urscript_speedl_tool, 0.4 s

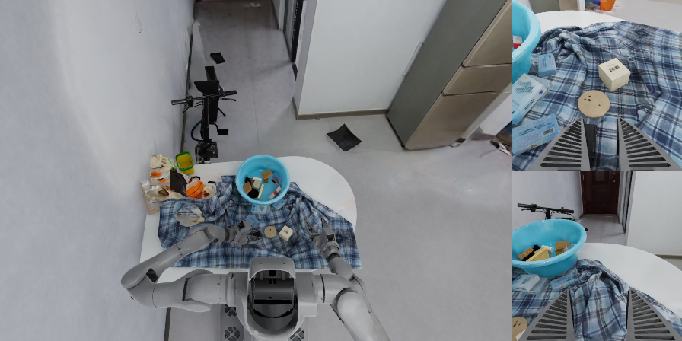R 294 1268 544, -16 44 88, 98 0 17, 77. L 5 1369 513, 64 72 27, 40 -2 -91, 44. Camera 1444, 0 83 56, 100 0 0

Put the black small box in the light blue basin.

speedl(in_tool([0.000, 0.000, 0.000, 0.00, 0.00, 0.00]), a=5) # right
rq_move(90) # right
speedl(in_tool([-0.046, -0.022, -0.004, -0.07, -0.06, 0.07]), a=5) # left
rq_move(160) # left
